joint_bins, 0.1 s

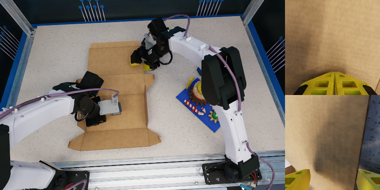R joints 23 139 114 -44 -37 31, 452 11 40, 1 67 -75, 3 -75 -67, 53. L joints -23 90 47 -39 9 51, 228 163 15, 4 -19 -98, -98 -20 0, 0. Camera -1 6 696, 42 -1 -91, -5 -100 -1

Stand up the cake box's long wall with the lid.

128 128 128 128 128 128 148 128 128 128 128 128 128 0
